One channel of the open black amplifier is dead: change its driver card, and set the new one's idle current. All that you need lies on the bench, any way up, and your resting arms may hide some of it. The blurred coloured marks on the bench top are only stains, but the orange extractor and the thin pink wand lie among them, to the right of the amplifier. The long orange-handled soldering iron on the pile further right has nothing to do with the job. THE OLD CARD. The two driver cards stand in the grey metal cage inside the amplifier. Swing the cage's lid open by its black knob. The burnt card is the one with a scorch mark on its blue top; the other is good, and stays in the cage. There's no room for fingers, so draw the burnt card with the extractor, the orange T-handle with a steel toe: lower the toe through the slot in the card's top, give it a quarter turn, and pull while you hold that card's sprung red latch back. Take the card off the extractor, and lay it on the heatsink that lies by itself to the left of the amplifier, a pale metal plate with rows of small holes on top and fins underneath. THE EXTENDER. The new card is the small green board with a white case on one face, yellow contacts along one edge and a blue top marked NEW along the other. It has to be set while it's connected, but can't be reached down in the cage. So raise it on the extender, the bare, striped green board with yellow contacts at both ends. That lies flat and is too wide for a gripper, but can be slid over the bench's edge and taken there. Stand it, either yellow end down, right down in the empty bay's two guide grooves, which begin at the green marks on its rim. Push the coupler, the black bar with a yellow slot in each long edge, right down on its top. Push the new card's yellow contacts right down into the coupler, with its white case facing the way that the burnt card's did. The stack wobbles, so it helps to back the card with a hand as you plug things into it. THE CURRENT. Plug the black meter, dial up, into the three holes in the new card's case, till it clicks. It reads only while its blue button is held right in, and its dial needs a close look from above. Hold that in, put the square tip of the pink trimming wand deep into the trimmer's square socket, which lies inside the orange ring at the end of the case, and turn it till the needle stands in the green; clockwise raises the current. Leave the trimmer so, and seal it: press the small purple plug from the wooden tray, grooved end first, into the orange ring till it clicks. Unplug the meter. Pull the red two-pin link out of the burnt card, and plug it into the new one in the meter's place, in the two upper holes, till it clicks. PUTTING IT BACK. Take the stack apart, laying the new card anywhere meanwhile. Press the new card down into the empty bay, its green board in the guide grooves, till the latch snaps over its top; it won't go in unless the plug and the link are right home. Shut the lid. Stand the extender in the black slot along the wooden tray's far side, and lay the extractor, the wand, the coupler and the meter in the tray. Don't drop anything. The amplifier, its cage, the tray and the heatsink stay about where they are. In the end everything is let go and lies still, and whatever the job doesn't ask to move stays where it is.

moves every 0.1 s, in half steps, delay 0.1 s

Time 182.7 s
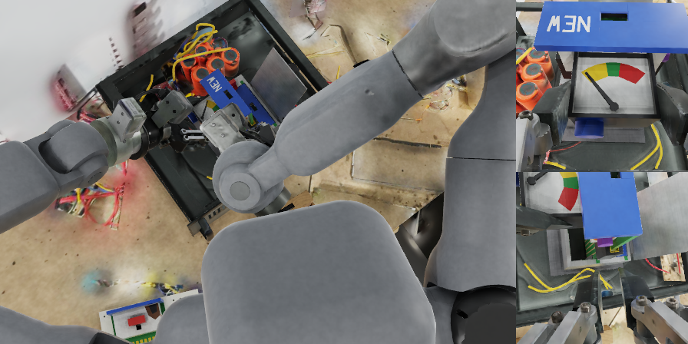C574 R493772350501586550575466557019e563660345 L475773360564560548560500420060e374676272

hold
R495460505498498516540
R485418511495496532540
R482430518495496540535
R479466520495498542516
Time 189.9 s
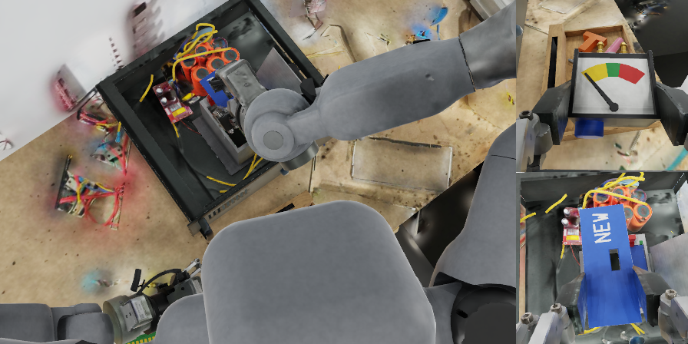C574 R482766363473585545579493561042e583663343 L488798289577550539542505409060e369693255

L531530517490486510490e529534601
L525542524486480515490
L529528515490486510490
L523524509493492505490e537526574
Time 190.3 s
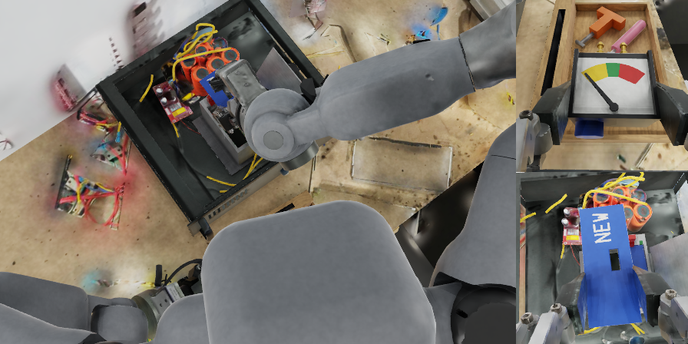C574 R482766363473585545579493561042e583663343 L493806295567560543553502415060e375701273

L513530507495494505490e542520579
L507534506497498505490
L501530504497496505490
L501516504e531504546
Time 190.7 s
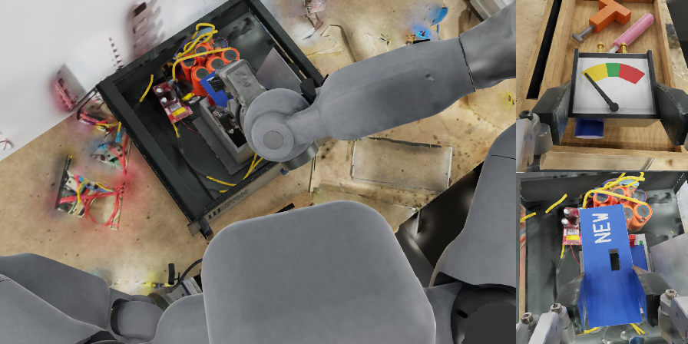C574 R482766363473585545579493561042e583663343 L496811296564564544557500418060e381705285

L500512500e535498555
L497516497
L492520498
L496518499e524502532
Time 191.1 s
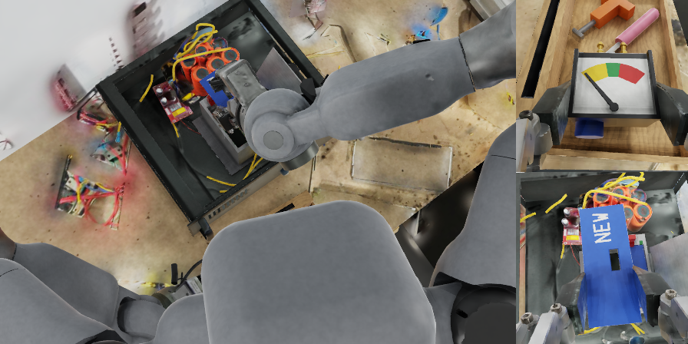C574 R482766363473585545579493561042e583663343 L496813297563564544557500418060e386706292

L498516500e532502540
L496518499
L492516500
L494510499e515500518
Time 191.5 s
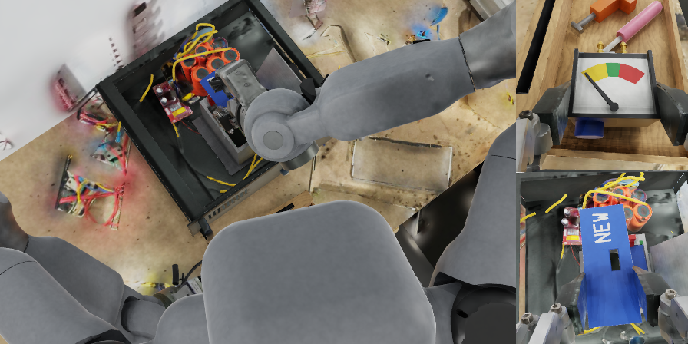C574 R482766363473585545579493561042e583663343 L496816297563564544557500418060e390707297

L497506497e515498518
L496504499
L496504501
L496502501
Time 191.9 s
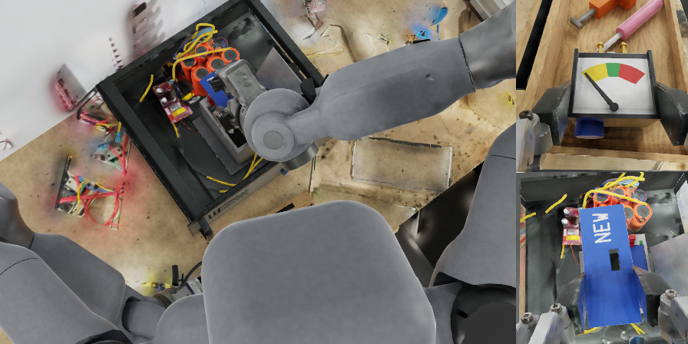C574 R482766363473585545579493561042e583663343 L496816296563564544557500418060e392707299

L496502501
L496502501
L496502499
L496502499
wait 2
R498500500500500500514 L500502500500500500514
R498502500498498502512 L500500500500500500508
R498502500498498502510 L500472500500500500507e512472519
L500442500e507448522
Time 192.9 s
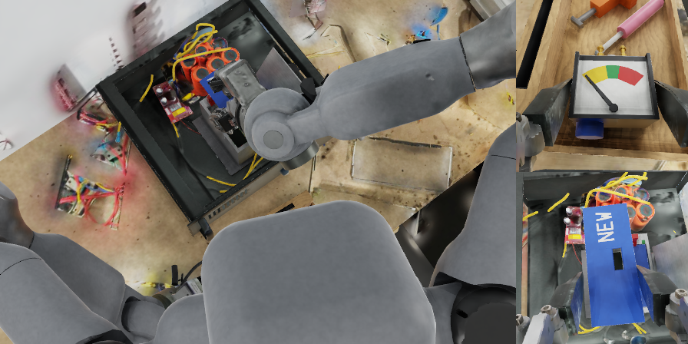C574 R481766362472585544579494561050e583663343 L496816297562564544558501418067e392706299

L500434492488496497500
L490444488476488497500
L489462487470486495500
L489476487468484495500
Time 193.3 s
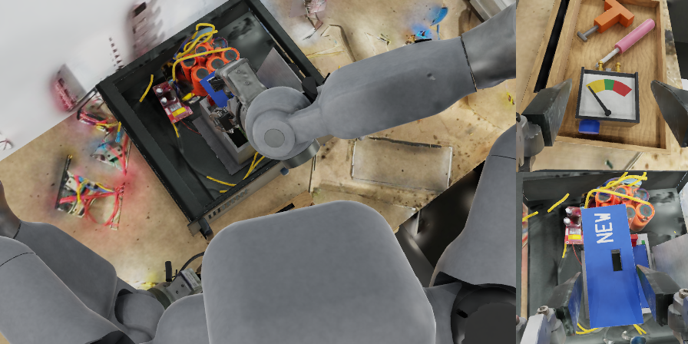C574 R481766362472585544579494561051e584663343 L494805295561569540562491422067e391694300

L484482488468484495500
L485482486468484495500
L484484488468482495500
L486484489468484495500
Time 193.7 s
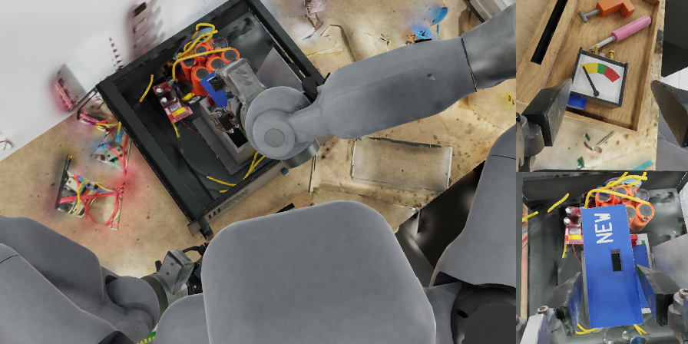C574 R481766363472585544579494561051e584663343 L491802292559575530570471435067e387682296

L484484488468484495500
L484484490470484495500
R507478487 L484486488468484497500
R514456474 L484486488468484497500
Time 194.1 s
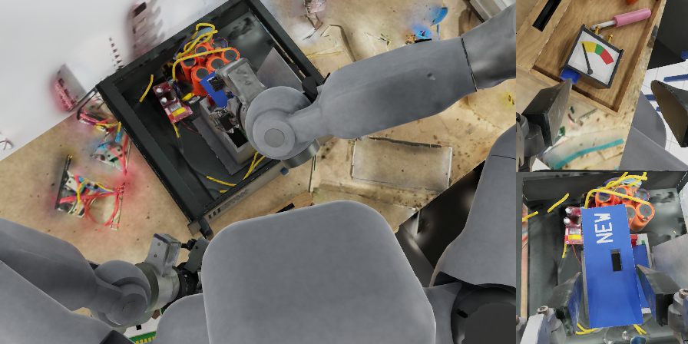C574 R482766362472585544579494561051e585663342 L487800289558579518576454453067e384674290

R500454453505486503500 L485486493470484495500
R485468437506474508500 L482488496472484496500
R489488446503480505500 L486494499482490498500
R489500450503478505500 L486494499482490498500
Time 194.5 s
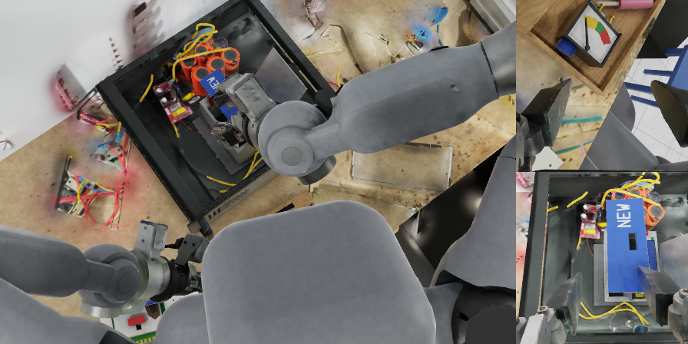C574 R481759353465583543572495569051e589661340 L485797286559580507578444473067e382668284

R479508440505470507500 L486492491474486496500
R489514448502478502500 L488494497482490498500
R489524448502480502500 L486496497482490498500
R480530442503474505500 L485492493476488497500
